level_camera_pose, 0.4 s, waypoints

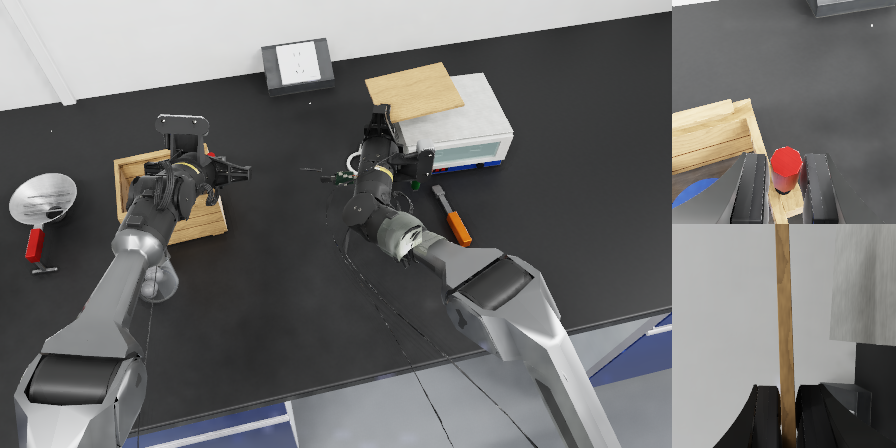R 85 638 664, 16 -1 99, 10 100 0, 6. L -209 653 572, 6 60 80, 100 0 -7, 15. Camera 778, 0 82 57, 100 0 0
R521659416516499599510600500006 L448663393506560580600500493015

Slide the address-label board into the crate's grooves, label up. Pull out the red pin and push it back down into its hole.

R513651414502489599559580507000 L444652383505558581600500494000
